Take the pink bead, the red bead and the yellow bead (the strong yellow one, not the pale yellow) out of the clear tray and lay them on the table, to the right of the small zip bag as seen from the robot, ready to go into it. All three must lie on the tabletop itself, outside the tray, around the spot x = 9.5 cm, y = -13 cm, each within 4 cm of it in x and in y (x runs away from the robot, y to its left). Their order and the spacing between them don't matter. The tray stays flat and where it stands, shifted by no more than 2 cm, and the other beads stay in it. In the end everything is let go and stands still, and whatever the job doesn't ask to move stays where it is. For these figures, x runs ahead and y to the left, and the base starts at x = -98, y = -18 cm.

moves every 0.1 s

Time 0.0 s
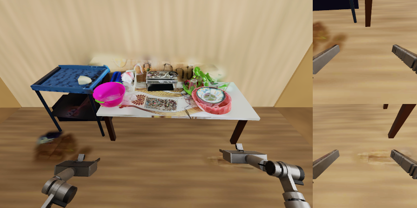C538 R600681372500569572600503496093e601637247 L405689368501566575600502497092e397640239 E500536

R504491497496503501460 B500500498
R506479496493506503460 L500498501
R509469494490509504460 L500498501
R512464492488511505460
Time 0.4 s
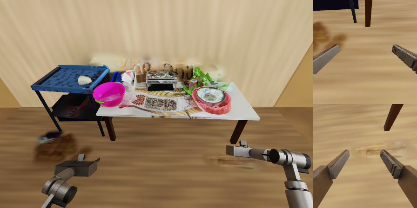C538 R603674368504579561599506486049e600635255 L405689368501566575600502497092e397640239 E500536

R513461493488512505468
R512461492487512505482
R512461492487511505493
R512460492487511505500
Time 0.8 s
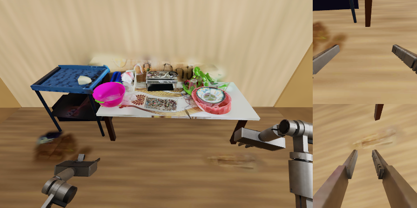C538 R609658363507590542594508468026e600626273 L405689368501566575600502497092e397640239 E500536

R511460493487511505500
R512460493488512504500
R513461492488512504500
R512461492487511505500
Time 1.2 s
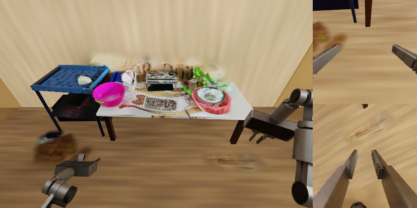C538 R614642358506598521587505450025e604611290 L405689368501566575600502497092e397640239 E500536

R512461492487511505500
R512461492487512505500
R510468494490510504500
R507474496493507503500
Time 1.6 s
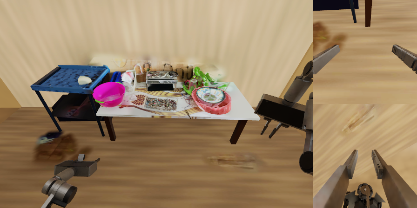C538 R619628354501600502578500437025e607595300 L405689368501566575600502497092e397640239 E500536

R503485499496504501500
R500496502
R499499502
R499498502
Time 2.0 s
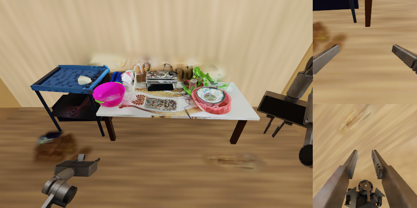C538 R620626353501600499576498435025e607591302 L405689368501566575600502497092e397640239 E500536

R499499502e505500499
R499499502e507501499
hold
hold
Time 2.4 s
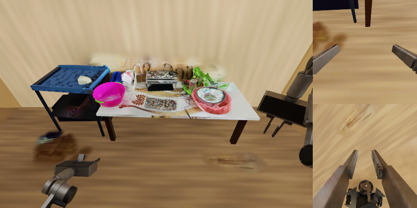C538 R620626354501600499576499435025e607591302 L405689368501566575600502497092e397640239 E500536

hold
Re507501499
B505500505
B510501510
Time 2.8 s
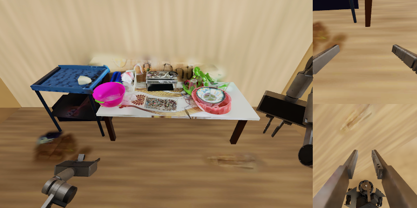C538 R620626354501600499576499435025e606591303 L405689368501566575600502497092e397640239 E500536

B515502515
B518502515
B518503518
B518503518
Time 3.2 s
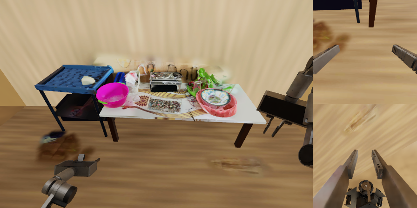C537 R622625357501600499577499436025e610590306 L407688369499566575600502499092e401639239 E500536

B518503518
B518503518
B518503518
B518503518
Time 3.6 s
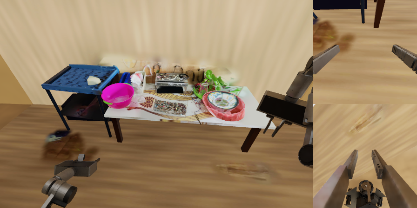C538 R618629356501600499577499436025e605594305 L402692366499566575600502499092e397642237 E500536

B518503518
B518502518
B518502518
B518503518
